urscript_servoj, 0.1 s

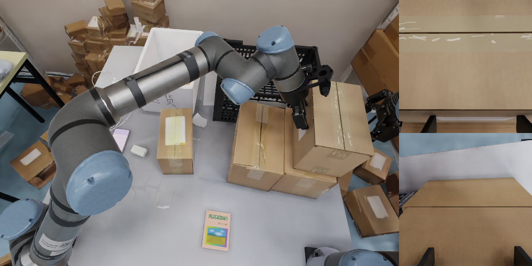R joints -83 -74 -109 -83 107 -259, 397 -489 323, 3 30 -95, -100 7 -1, 87. L joints -138 -133 -46 -66 66 40, 409 -324 323, -4 -56 -83, -100 7 0, 88. Camera -42 -47 902, 51 7 -86, 14 -99 0
servoj([-1.4502, -1.2980, -1.8954, -1.4505, 1.8717, -4.5165]) # right
rq_move(1) # right
servoj([-2.4096, -2.3131, -0.8106, -1.1520, 1.1594, 0.7044]) # left
rq_move(0) # left

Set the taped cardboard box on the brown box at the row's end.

servoj([-1.4529, -1.2997, -1.8957, -1.4536, 1.8837, -4.5242]) # right
servoj([-2.4075, -2.3131, -0.8183, -1.1395, 1.1585, 0.7055]) # left
